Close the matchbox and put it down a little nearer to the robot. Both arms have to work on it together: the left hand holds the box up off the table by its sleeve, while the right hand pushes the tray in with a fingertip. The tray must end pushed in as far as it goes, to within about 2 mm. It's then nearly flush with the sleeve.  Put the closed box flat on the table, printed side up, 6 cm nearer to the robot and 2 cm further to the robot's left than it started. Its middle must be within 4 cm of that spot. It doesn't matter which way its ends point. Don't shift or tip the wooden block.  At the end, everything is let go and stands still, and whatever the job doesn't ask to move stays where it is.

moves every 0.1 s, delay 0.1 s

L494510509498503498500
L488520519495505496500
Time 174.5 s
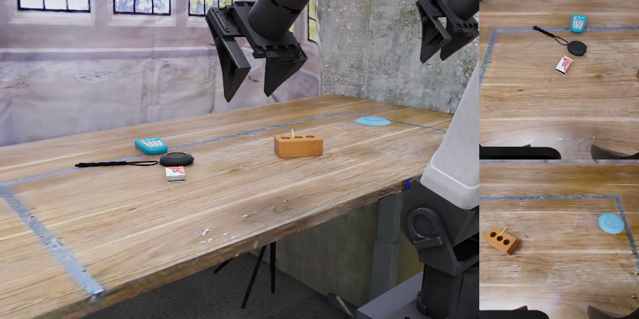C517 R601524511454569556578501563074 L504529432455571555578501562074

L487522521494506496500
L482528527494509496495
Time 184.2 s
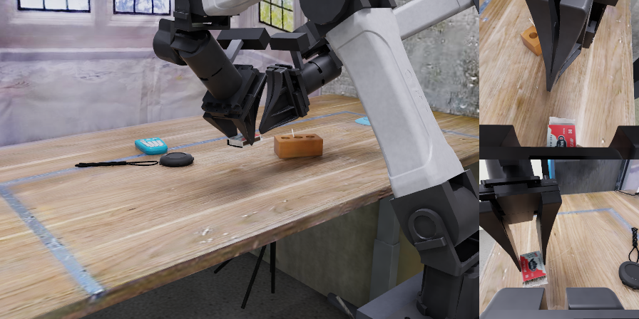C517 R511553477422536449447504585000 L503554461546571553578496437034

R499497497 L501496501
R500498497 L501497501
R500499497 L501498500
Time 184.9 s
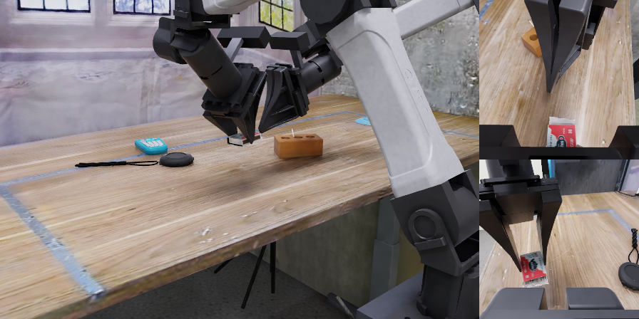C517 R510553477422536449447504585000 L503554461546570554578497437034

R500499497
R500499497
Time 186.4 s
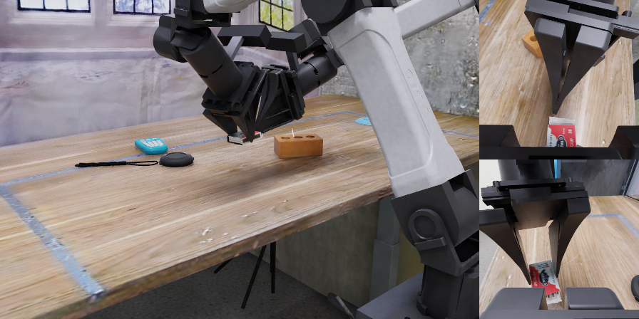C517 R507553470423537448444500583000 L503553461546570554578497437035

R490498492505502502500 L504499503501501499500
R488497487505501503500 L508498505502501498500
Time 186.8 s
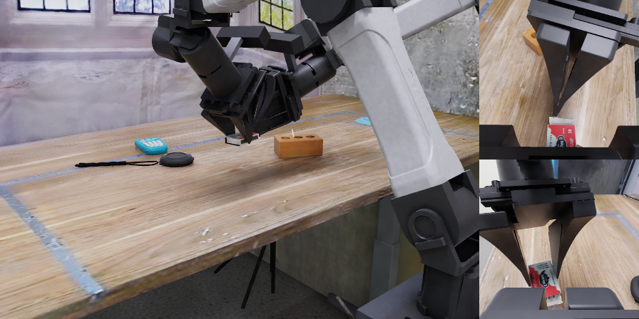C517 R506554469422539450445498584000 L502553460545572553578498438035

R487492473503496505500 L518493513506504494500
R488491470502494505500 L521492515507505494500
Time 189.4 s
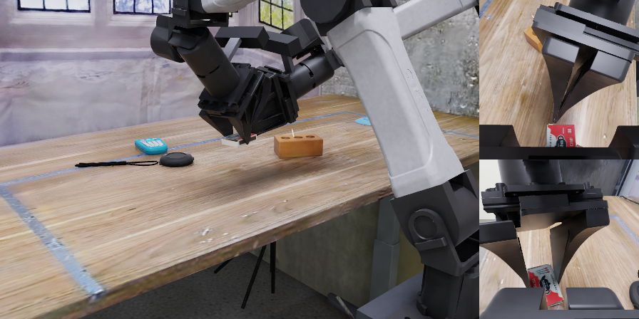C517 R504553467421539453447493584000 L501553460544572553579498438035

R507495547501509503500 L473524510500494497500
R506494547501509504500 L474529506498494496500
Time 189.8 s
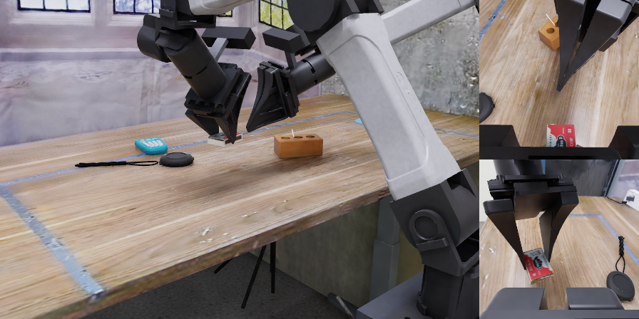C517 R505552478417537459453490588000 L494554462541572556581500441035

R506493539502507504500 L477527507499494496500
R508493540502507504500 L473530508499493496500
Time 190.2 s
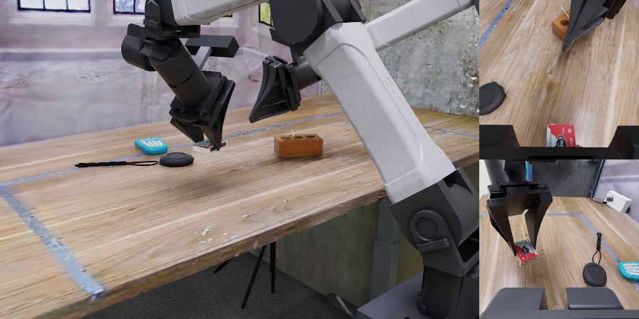C517 R506551488413535465459488590000 L488557463539571558583500444035

R507494532502506504500 L468542507498491495500
R504496521501504503500 L473542506498493495500
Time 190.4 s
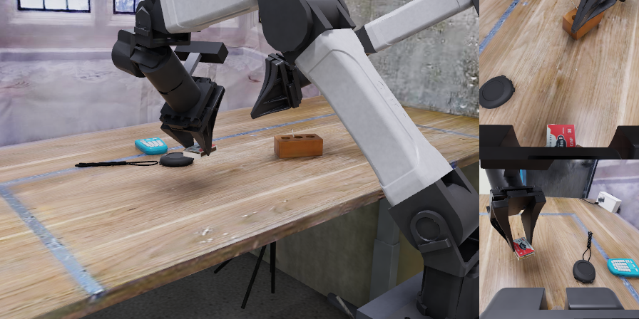C517 R507550495411534469463486592000 L482561464536571560585500448035

R502497512501503502500 L478541505499494496500
R500499504500501501500 L490542501498497495500
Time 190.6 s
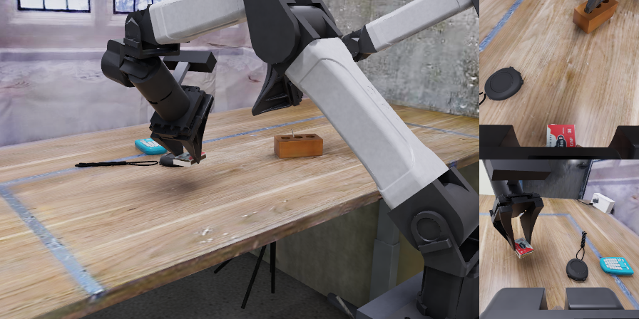C517 R508549497410533471464485592000 L479564464535571561587500450035

R499500499 L497544498497498495500
L500544498497499495500
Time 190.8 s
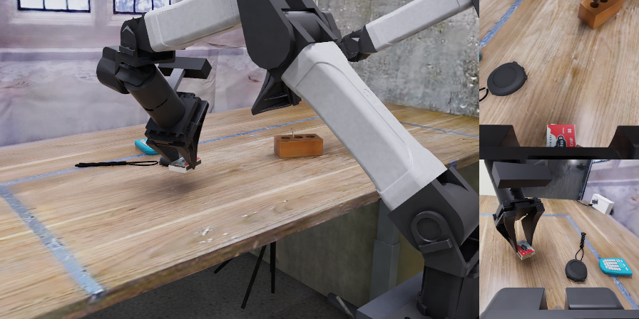C517 R507549497410532471464484592000 L476567464534571562587500451035

L502545497497499494500
R501501502 L503545496497499494500
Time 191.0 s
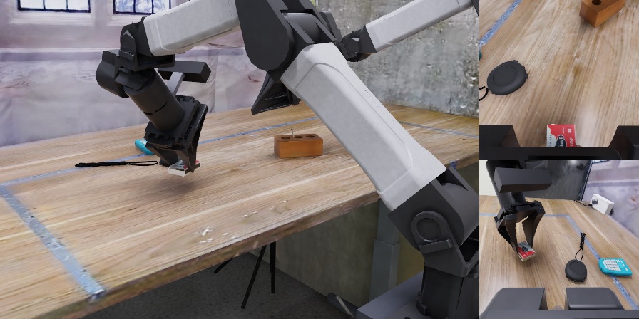C517 R507548497410532471464484592000 L476568465534571562587500451035

R501501502 L503544496496499494500
R501502502 L503541495496499494500
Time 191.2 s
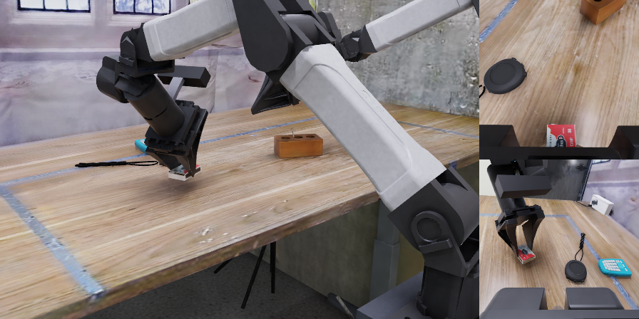C517 R507548497410532471464483592000 L476571465535571562587500451035

R501502502 L502539496497499495500
R501502502 L503536495497499495500
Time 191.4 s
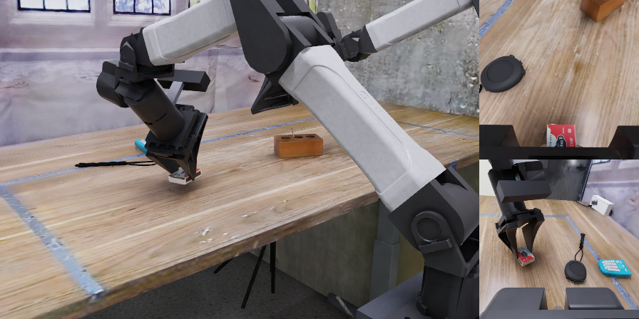C517 R507548497410532471464483592000 L476572465535571562587499451035

R502502501 L503534495497499495500
R502502502 L502522496498499496532
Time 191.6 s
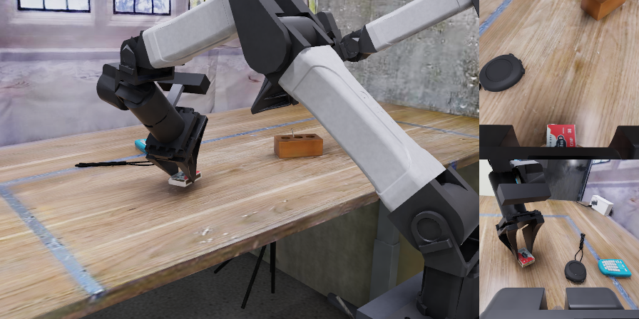C517 R507548497410532471464483592000 L476573465535571562587499451035

R502502502 L500512498499499497532
R502502501 L500513498499499497523
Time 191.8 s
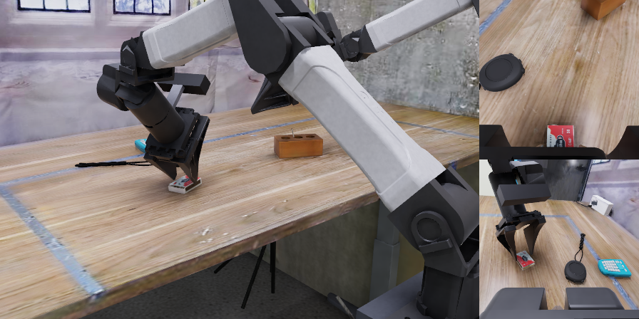C517 R507548497410532471464483592000 L476573465535571562587500451055

R502502502 L500513498499499497500
R502502502 L500513497499499497500
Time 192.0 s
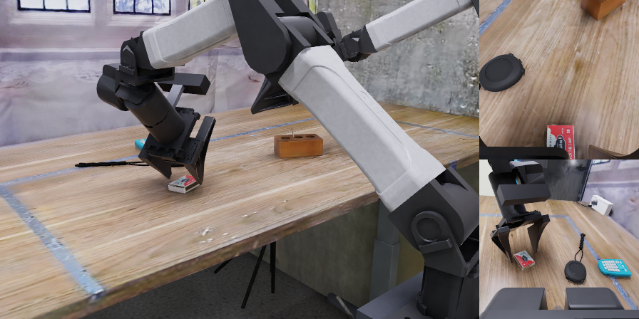C517 R507548497410532471464483592000 L476573465535571562587499451068

R502502502 L500513497499499497500
R502502502 L499501497499499498500
R502502502 L498490496500499499500
R502502501 L496479492
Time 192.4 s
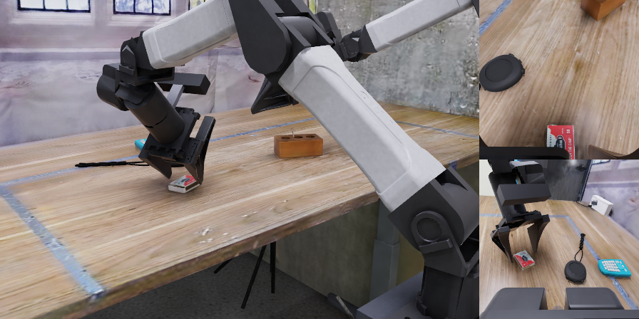C517 R507548497410532471464483592000 L476573465535571562587500451068

R501502501 L494473487
R501503501 L494471485
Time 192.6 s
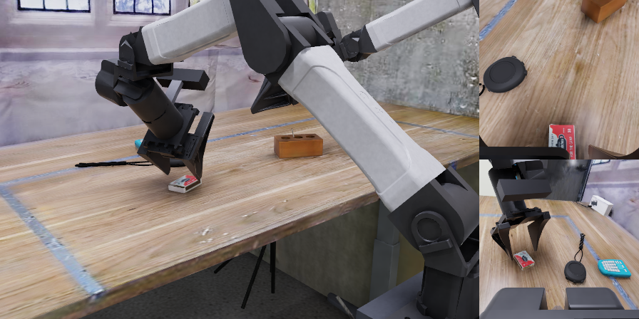C517 R507548497410532471465483592000 L475570465534570562587500451068

R502503501 L497477486
R502503501 L499483485498499497500
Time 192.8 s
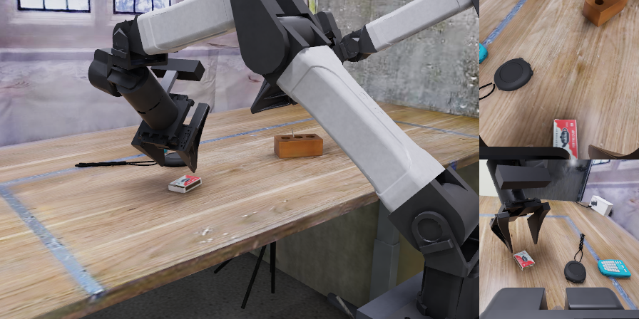C517 R507548497410531471465483592000 L473566463533570563588501452068

R502503500 L501488485498500496500
R502503500 L500490485498500496500
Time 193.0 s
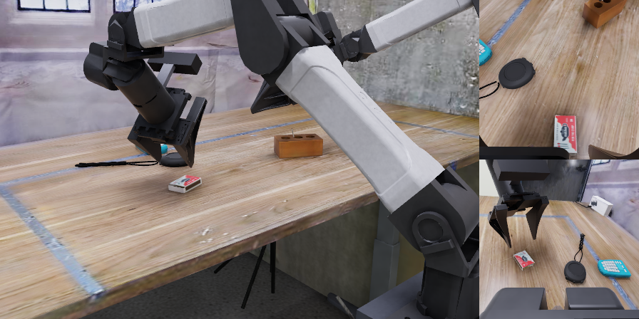C517 R507548497410531471465483592000 L472563462533571563588501452068

R502503500 L499493486498500496500
R502503500 L500499487498500496500
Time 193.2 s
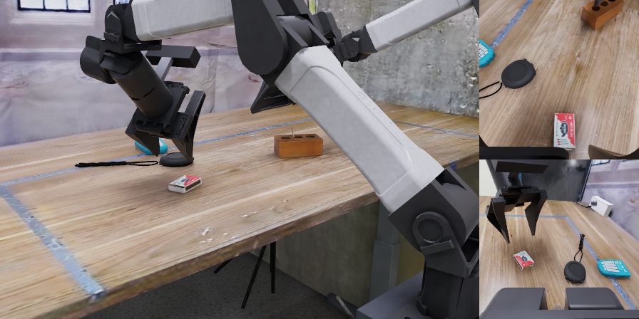C517 R507548497410531471465483592000 L471560460533570563588501452068

R502503500 L501502488498500496500
R502503500 L502505489497500495500
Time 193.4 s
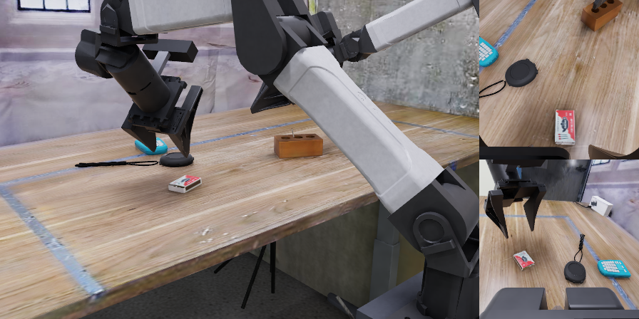C517 R507548497410531471465483592000 L471559459533570563588501452068

R502503501 L501503490498500496500
R501501501 L500503492498500496500
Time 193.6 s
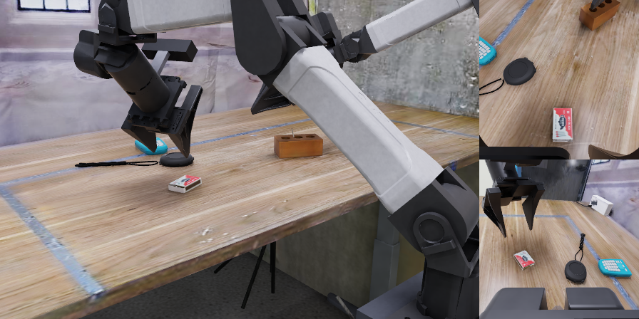C517 R507548497410532471465484592000 L471558458533571563588501452068

L501508493498500496500
L502510494498500495500
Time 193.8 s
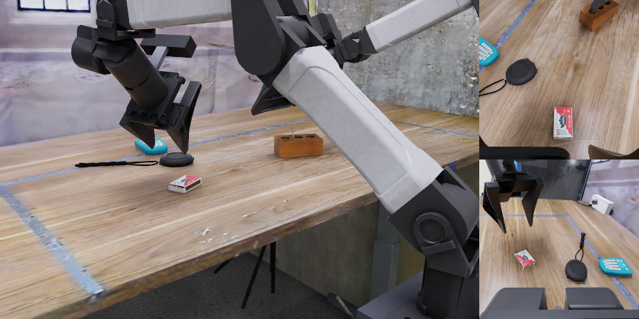C517 R507549497410532471465484592000 L470556457533570563588502452068

L502514495497499495500
L502514496497499495500
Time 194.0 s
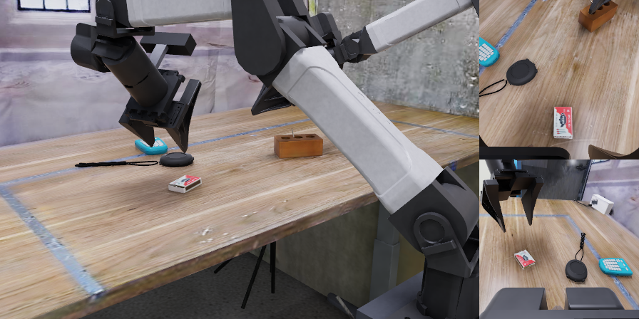C517 R507549497410532471465484592000 L470556457533570563588501452068

L501514496498499496500
L501514496498499496500
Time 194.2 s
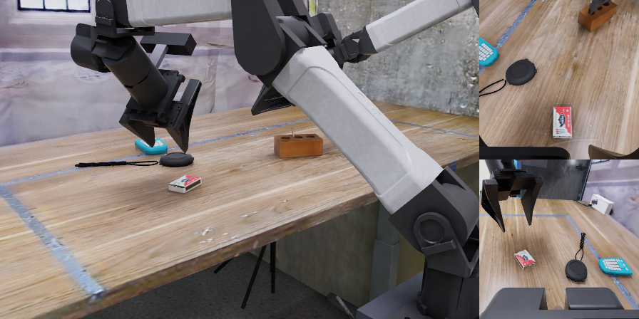C517 R507549497410532471465484592000 L471556457534570563588501452068

L501514496498499496500
L501514496498499496500
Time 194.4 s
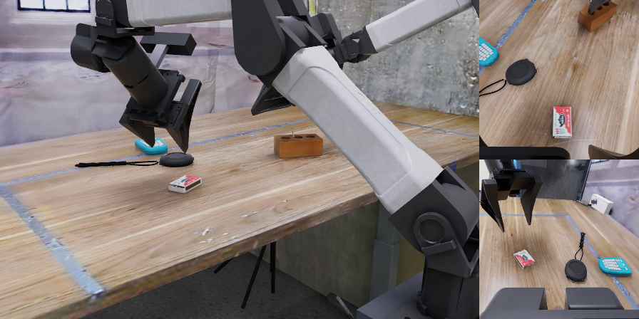C517 R507549497410532471465484592000 L471556457534570563588501452068

L501514496498499496500
L502514497498499496500
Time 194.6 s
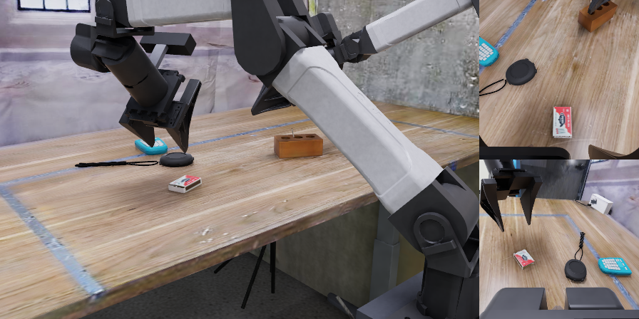C517 R507549497410532471465484592000 L470556456534570563588501452068

L502513498498500496500
L501510499498500497500
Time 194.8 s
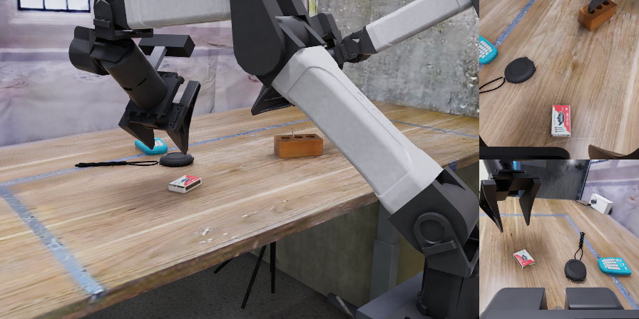C517 R507549497410532472465484592000 L471556456534570562588500452068

L501509500
L501509500
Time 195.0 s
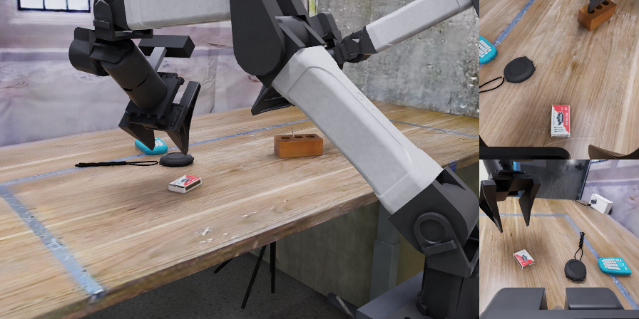C517 R507549497410532472465484592000 L471557456534570562588499452068

L501509500
L501509500
L501509500
L501508500
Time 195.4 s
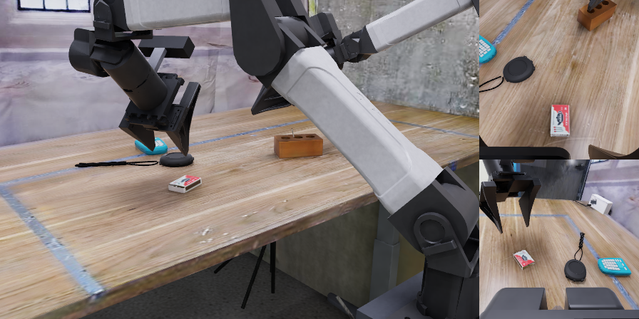C517 R507549497410532472465484592000 L471557455535570562588499452068

L500504501
hold
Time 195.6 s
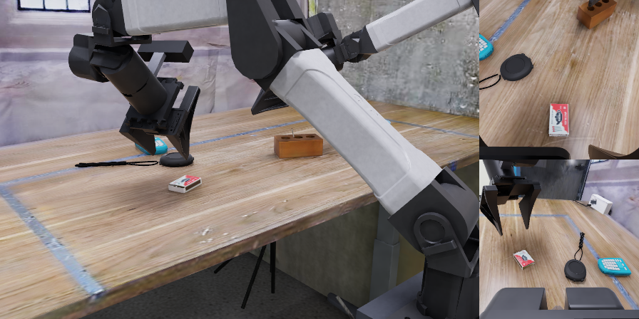C517 R507549497410532472465484592000 L471559455536570562588497452068

hold
hold
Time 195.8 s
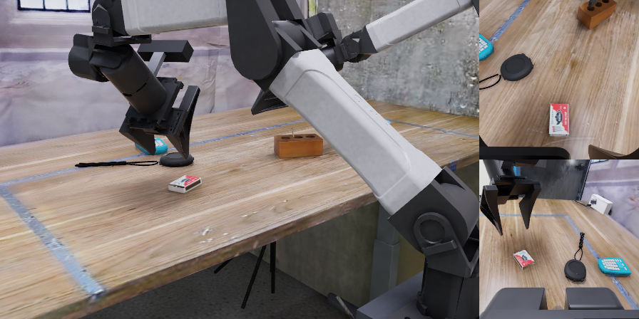C517 R507549497410532472465484592000 L471559455536570562588497452068

hold
hold
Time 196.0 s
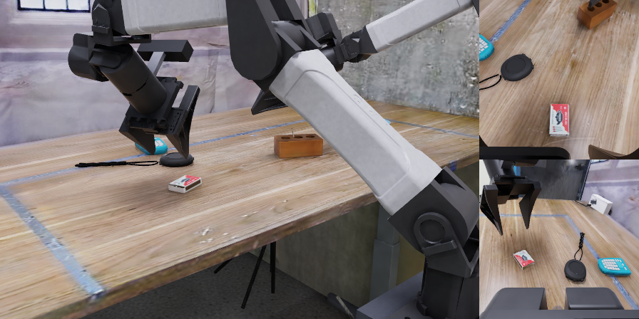C517 R507549497410532472465484592000 L471559456536570562588497452068

hold
hold
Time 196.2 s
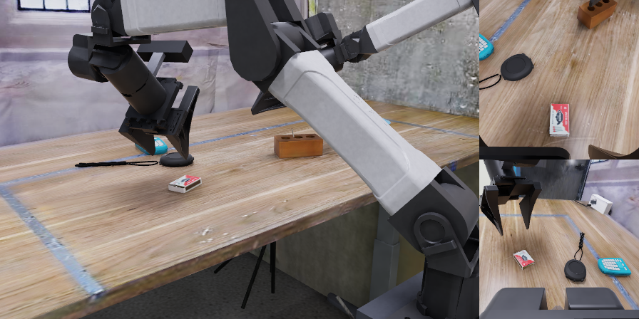C517 R507549497410532472465484592000 L471559456536570561588497452068

hold
hold
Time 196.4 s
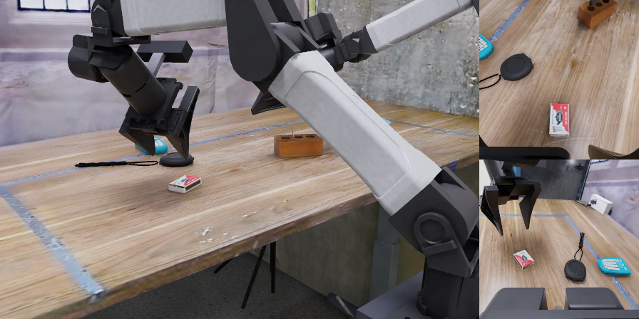C517 R507549497410532472465484592000 L471559456536570561588497452068

hold
hold
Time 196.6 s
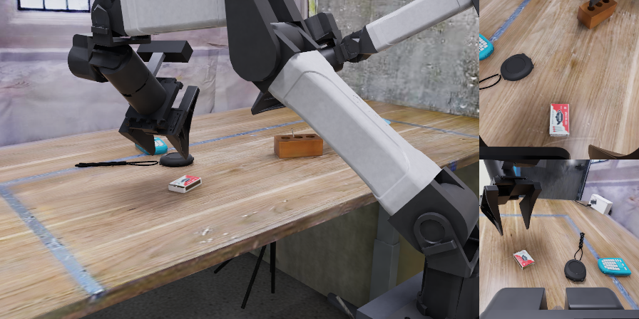C517 R507549497410532472465484592000 L471559456536570561588497452068

hold
hold
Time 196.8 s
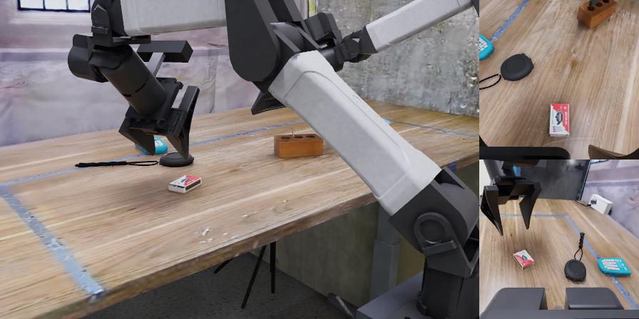C517 R507549497410532472465484592000 L471559456536570561588497452068

hold
hold
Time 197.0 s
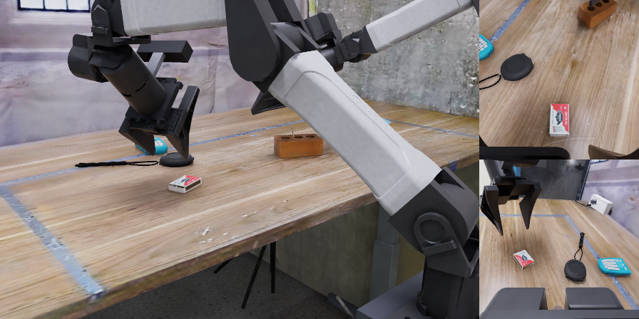C517 R507549497410532472465484592000 L471559456536570561588497452068

hold
hold
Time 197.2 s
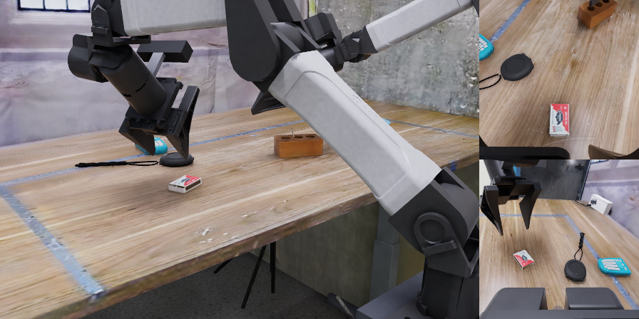C517 R507549497410532472465484592000 L471559456536570561588497452068

hold
hold
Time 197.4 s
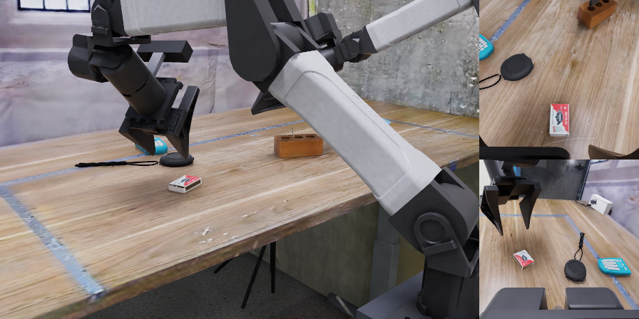C517 R507549497410532472465484592000 L471559456536570561588497452068

done
